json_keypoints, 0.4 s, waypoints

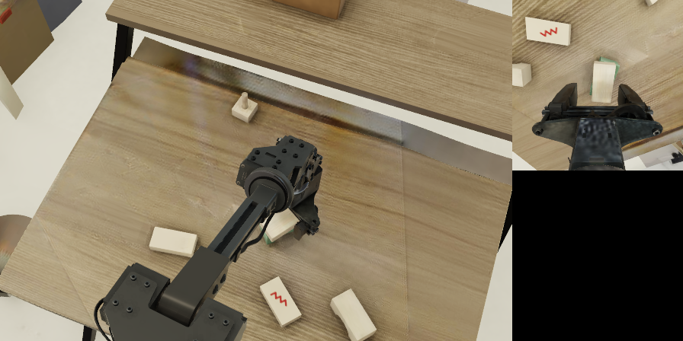R 326 -24 81, 0 0 -100, 52 86 0, 54. Camera 4 -102 847, 42 16 -89, 36 -93 0
{"arm": {"points": [325.8, -23.4, 200.5, 306.7, -55.2, 80.6, 344.9, 7.9, 80.5]}}

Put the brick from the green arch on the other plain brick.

{"arm": {"points": [330.0, -19.1, 186.2, 308.4, -49.7, 66.3, 351.2, 11.0, 66.1]}}
